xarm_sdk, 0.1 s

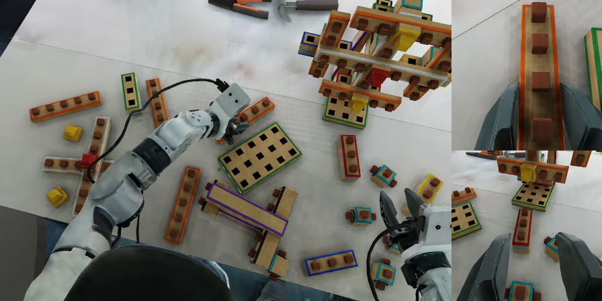R 296 -278 142, 90 29 -32, 30 -95 -1, 39. L 438 15 15, 57 -49 -66, -64 -77 1, 31. Camera 90 -33 687, 37 9 -92, 24 -97 0
right.set_servo_cartesian([295.8, -278.4, 142.1, -178.5, -71.5, 16.2])
right.set_gripper_position(405)
left.set_servo_cartesian([437.7, 15.5, 15.2, 178.9, -48.6, -39.2])
left.set_gripper_position(321)

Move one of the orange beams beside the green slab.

right.set_servo_cartesian([296.0, -278.7, 142.3, -178.6, -71.5, 16.3])
right.set_gripper_position(403)
left.set_servo_cartesian([437.5, 15.5, 14.0, 178.5, -48.3, -39.0])
left.set_gripper_position(569)
